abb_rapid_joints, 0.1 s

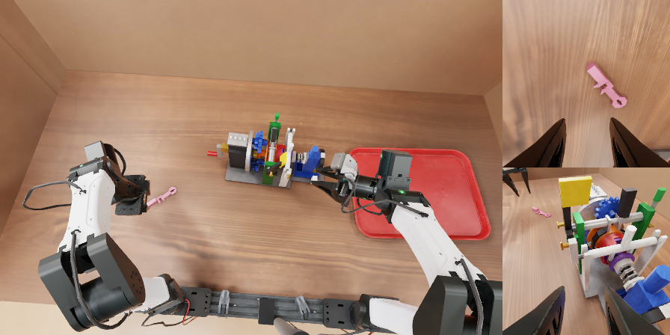R joints -1 85 48 -16 -59 -50, 326 -111 168, 32 85 -41, 94 -35 1, 35. L joints 28 90 61 -60 8 -66, 247 358 88, 9 -13 -99, 99 9 8, 39. Camera 36 57 868, 40 1 -92, 7 -100 2
T_ROB_R: MoveAbsJ [-0.7,85.0,47.8,-16.4,-59.4,-49.9], vmax, fine, tool0;
T_ROB_R: g_MoveTo 35.4;
T_ROB_L: MoveAbsJ [27.9,89.6,60.7,-60.0,8.4,-65.8], vmax, fine, tool0;
T_ROB_L: g_MoveTo 39.2;

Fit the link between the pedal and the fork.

T_ROB_R: MoveAbsJ [-0.8,85.1,47.8,-16.9,-59.3,-49.9], vmax, fine, tool0;
T_ROB_R: g_MoveTo 36.3;
T_ROB_L: MoveAbsJ [32.5,91.1,60.2,-58.5,14.5,-75.0], vmax, fine, tool0;
T_ROB_L: g_MoveTo 40.1;
